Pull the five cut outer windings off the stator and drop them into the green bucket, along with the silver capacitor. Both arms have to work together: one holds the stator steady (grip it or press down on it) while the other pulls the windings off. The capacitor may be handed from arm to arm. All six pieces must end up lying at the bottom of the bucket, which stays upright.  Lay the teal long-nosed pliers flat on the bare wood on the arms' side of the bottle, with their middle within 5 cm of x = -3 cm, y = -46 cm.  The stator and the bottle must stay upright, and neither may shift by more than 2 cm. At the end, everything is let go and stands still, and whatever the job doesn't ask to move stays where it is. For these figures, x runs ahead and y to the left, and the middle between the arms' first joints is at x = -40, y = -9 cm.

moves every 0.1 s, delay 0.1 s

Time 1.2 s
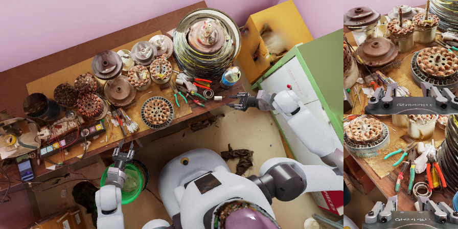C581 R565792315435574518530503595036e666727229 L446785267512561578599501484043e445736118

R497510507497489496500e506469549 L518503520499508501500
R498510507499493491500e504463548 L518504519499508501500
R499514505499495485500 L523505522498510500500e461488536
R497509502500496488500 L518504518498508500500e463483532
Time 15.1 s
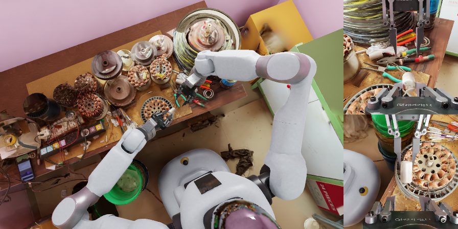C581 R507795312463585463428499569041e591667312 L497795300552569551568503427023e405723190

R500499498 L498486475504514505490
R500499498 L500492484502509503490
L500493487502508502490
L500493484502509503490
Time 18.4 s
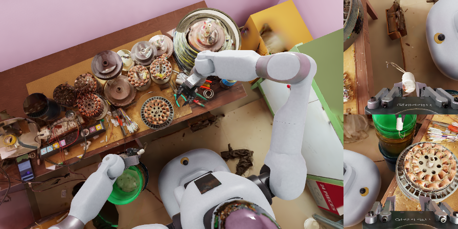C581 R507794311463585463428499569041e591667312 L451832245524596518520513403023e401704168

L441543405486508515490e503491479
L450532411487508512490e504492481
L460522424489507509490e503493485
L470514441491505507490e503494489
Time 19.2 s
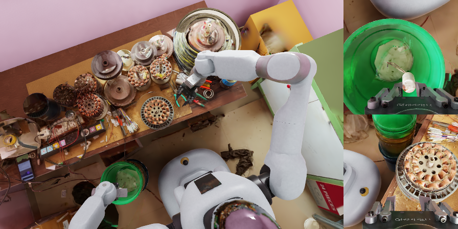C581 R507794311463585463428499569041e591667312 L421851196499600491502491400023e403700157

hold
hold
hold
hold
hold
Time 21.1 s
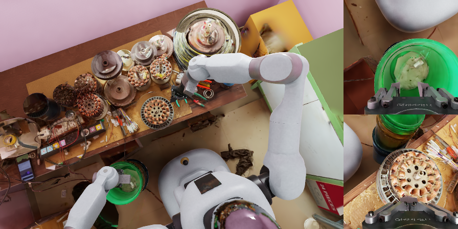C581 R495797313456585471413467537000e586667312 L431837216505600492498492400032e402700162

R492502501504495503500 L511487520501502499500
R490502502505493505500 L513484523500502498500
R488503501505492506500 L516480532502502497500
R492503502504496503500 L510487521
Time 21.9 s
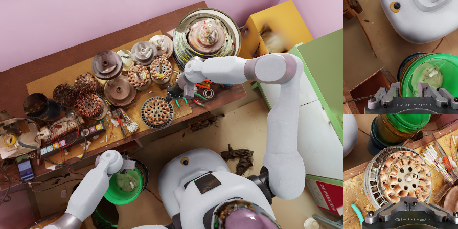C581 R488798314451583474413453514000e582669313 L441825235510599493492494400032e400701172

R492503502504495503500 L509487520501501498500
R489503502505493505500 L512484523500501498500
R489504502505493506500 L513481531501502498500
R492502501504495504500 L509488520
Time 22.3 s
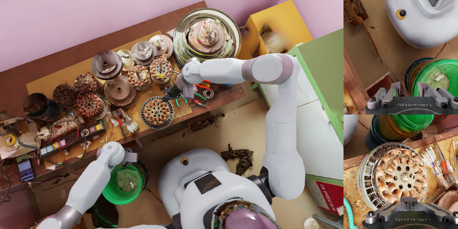C581 R484799314448582475415447503000e581671313 L446819244513599494490495401032e400701179

R492502501504495503500 L507488520501501499500
R489503502505493505500 L511484524500501498500
R488504502506493505500e500512503 L513480531501502498500
R493503502504496503500e502510502 L507487520
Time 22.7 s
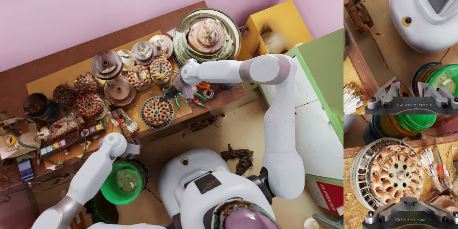C581 R481801314446581476419443490000e580673314 L451813253515599494488496401032e400701186

R492502502503496504500 L507488519501501499500
R490503504505494505500 L511484524500501498500
R489504503506493506500 L513480531501502498500
R491503502504495504500 L507487521
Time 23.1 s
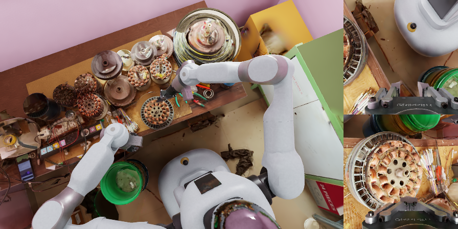C581 R477802315443579477424439479000e579676314 L456807262517598494485496401032e401700194

R492503502503495503500 L508488519501501498500
R490503503505493505500 L512484523
R489504503506493506500 L513480531501502498500e506488527
R493504502504496503500 L508487521e504488519
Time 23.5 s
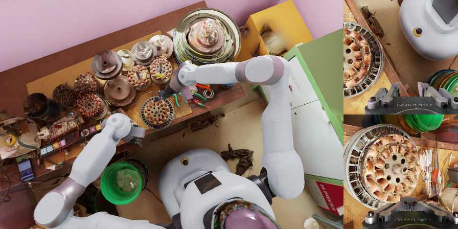C581 R474803315441577476430436468000e578678315 L460800271520598494483498401032e402699201

R496502501 L506489520501501499500
R498500502e505507502 L510487521500501498500
R499500502e507508502 L511484524501502498500
L508486521
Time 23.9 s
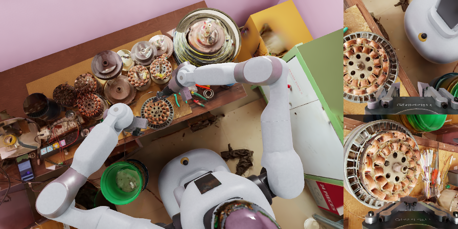C581 R472803315440577477432436464000e577680315 L465795279522597495482499402032e405695210

L504492511e504487511
L504494510500501499500e504486510
L503495510
L504494510501501499500
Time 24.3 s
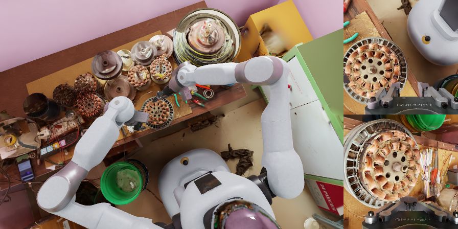C581 R472803315440576477432436464000e578681315 L467791285523597495480499402032e407692215

L503495507
L503495507
L503496506e504489507
L502496506e504487507
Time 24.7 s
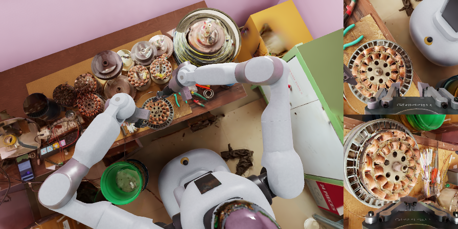C581 R472803316440576477432436464000e578681315 L469789288524597495480500402032e408691217

L500497505500501499500
L502497505
Re504504501 L501498504
Re504504501 L501499502
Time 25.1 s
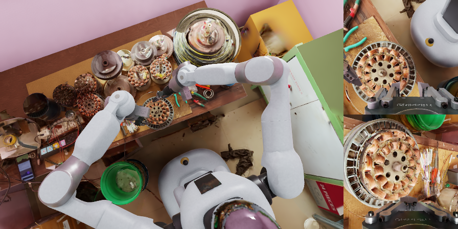C581 R472803316440577477432436464000e579681315 L469788290525597495479500402032e409688219

L500499501e501494502
Le501494502
hold
hold
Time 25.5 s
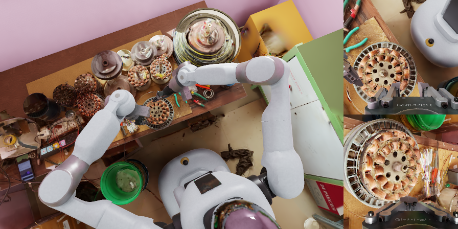C581 R472803316440576477432436465000e579682315 L469788290525597495479500402032e409687219

hold
hold
hold
hold
hold
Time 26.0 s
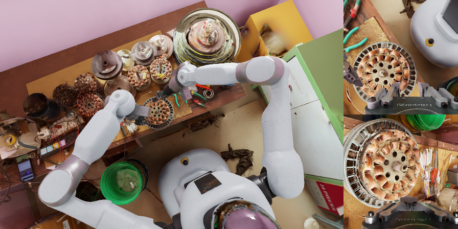C581 R472803316440576477432436464000e579682315 L469788290525597495479500402032e409687220

hold
R500508501 L503509499500500500487
R500516501 L505518499500500500487
R500517500 L507529497499500500491
R500514500 L507532498
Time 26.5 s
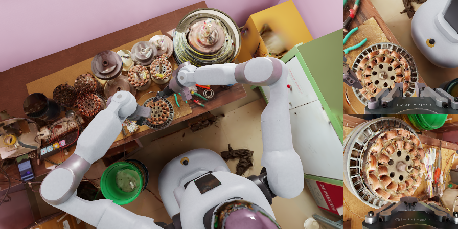C581 R473807316440576477432436465000e579684316 L471793290526597495479501402021e410689221

R499508501 L504524498
R499506500 L503520499
R499504500 L503520501
R499504499 L504520498
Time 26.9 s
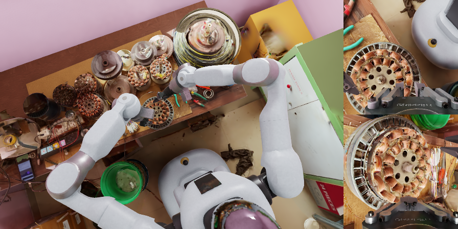C581 R473810316440576477432436465000e578687316 L473802290526596495479501402020e411693224

R499504500 L502516499
R499503499e502506501 L501509500
R500503499e504506501 L500508499
R502503500 L500508500
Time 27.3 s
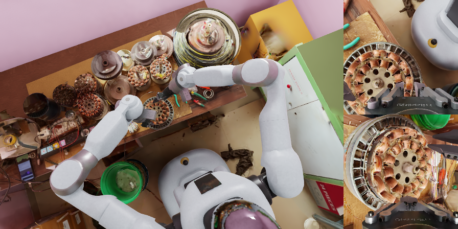C581 R472811316440576477432435464000e578688316 L475808290526596495479500402020e412696225

R503504500 L499509499
R503505500 L499508500
R503505500 L500507500
R504506500 L500507499
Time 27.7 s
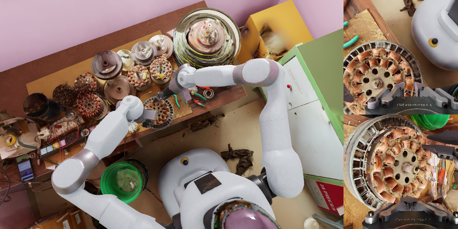C581 R472811316439576476433435465000e579689316 L475810290526596495479500402020e412698226

R504506500 L500507499
R504506500 L500505499
R504506500 L500502499
R504506500
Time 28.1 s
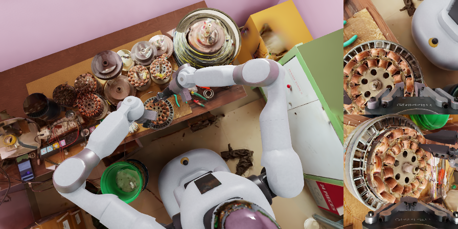C581 R472811316439576476433435465000e579689316 L475812289526597495479500402020e413699226

R504506500
R504506500
R504506500
R504506500
R504506500
R504506500
R504506500 L500500500500501501481
R504506500 L500500500500501500481
R504506500 L500500500500500500488
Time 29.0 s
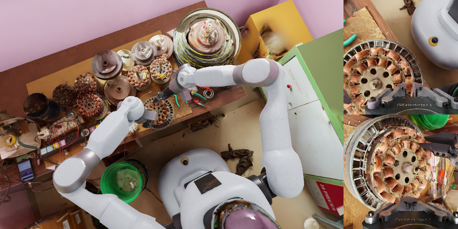C581 R472811316439576476433435465000e579689316 L475813289525597495479500402013e413698226

R504506500 L500500500500500500488
R504506500 L500500500500500500488
R504506500 L500491500
R504506500 L500483500
R504506500 L494474500
R504506500 L488471499
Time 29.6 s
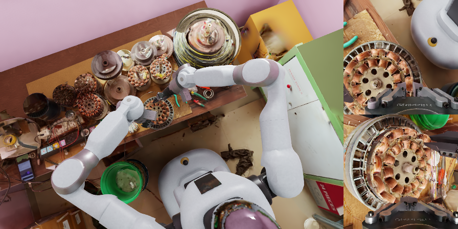C581 R472811316439576476433435465000e579689316 L474808289525597494479500402013e412696225

R504506500 L491475489499501500490
R504506500 L498482480
R504506500 L502488478498502500490
R504506500 L501491481
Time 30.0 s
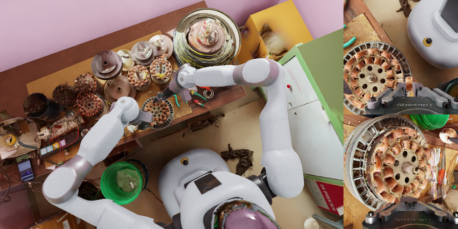C581 R472811316439576476433435465000e579689316 L471800284525597493478499403013e409692220

R504506500 L501493486
R504506500 L500494487
R504506500 L500495490499501500490
R504506500 L500496492
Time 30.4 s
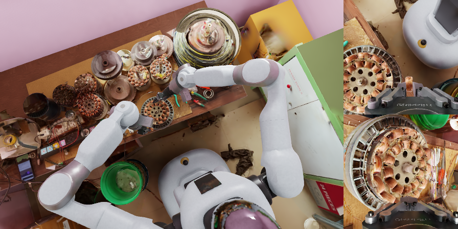C581 R472811316439576476433435465000e579689316 L472797279525597492477498403013e407690216

R504506500 L500497493
R504506500 L500497493
R504506500 L499497493499500500490
R504506500 L499497493
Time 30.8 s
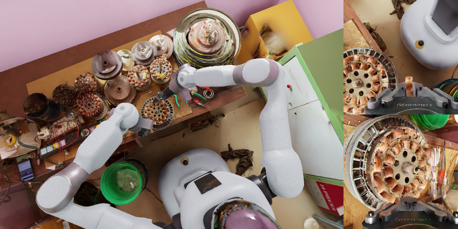C581 R472811316439576476433435465000e579689316 L472796276525596491476497403013e406689214

R504506500 L500498495e501493501
R504506500 L500499497e501494503
R504506500
R504506500
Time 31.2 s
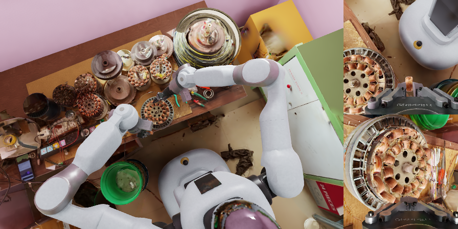C581 R472811316439576476433435465000e579689316 L471795275525596491477497403013e406688213

R504506500
R504506500
R504506500
R504506500
R504506500
R504506500 L489510498500498502490e499502496
R504506500 L458535488501493505490e492507480
R504506500 L421565465501486509490e486513457
R504506500 L396586432499483512490e484516438
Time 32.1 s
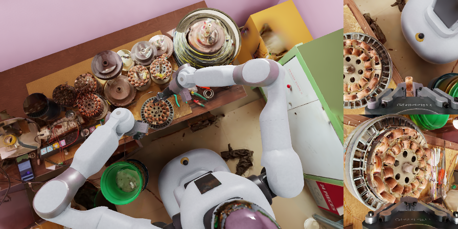C581 R472811316439576476433435465000e579689316 L460804272520598495483498401013e404689207

R504506500 L393591400497484513490e488516429
R504506500 L440554430497491507490e495509457
R504506500 L453546419496492506490e499506457
R504506500 L447549403499493508490e501505445
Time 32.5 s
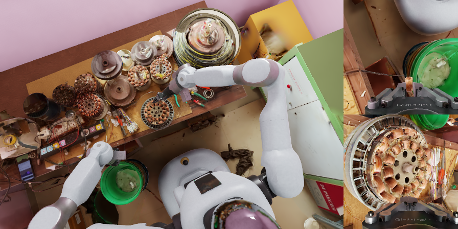C581 R472811316439576476433435465000e579689316 L425833242506600496502496400013e400694184

R504506500 L466539409494494504490e502504460
R504506500 L484523434496497502490e503502472
R504506500 L485515460501499503490e503500477
R504506500 L494511461497498501490e502500485
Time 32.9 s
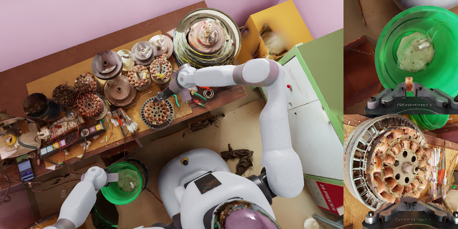C581 R472811316439576476433435465000e579689316 L411847211499600493509493401013e400695170

R504506500 L499502494
R504506500 L499499504
R504506500
R504506500
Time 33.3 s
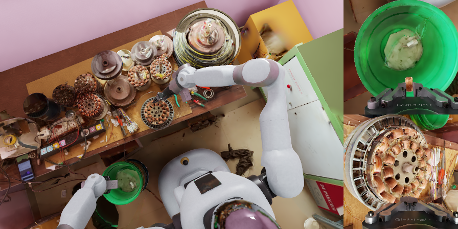C581 R472811316439576476433435465000e579689316 L410849205499600491510491401013e401695167

R504506500
R504506500
R504506500
R504506500
R504506500
R504506500 L500500500500500500514
R504506500 L500500500500500500507
R504506500 L500500500500500500505
R504506500
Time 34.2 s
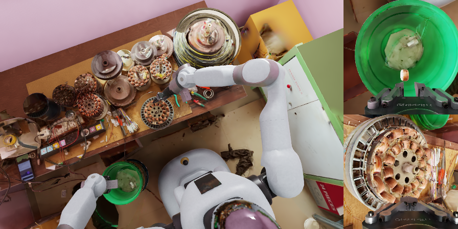C581 R472811316439576476433435465000e579689316 L410849205499600491509492401020e401695167

R504506500
R504506500
R504506500 L507493509501499499500
R504506500 L515486519501498498500
